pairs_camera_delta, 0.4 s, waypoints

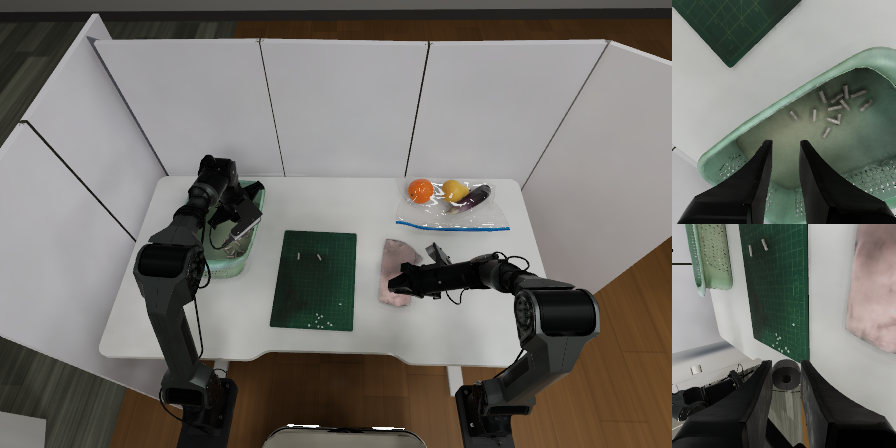R 146 151 939, -78 24 58, 61 51 61, 21. L -246 -17 1023, 2 43 90, -70 65 -29, 20. Camera 993, -2 -54 -84

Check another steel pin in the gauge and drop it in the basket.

R: position x=+0 y=+0 z=+0 grip=-21 | L: position x=+164 y=+72 z=+74 rotation rx=-7.2 ry=+7.4 rz=+13.1 grip=+1
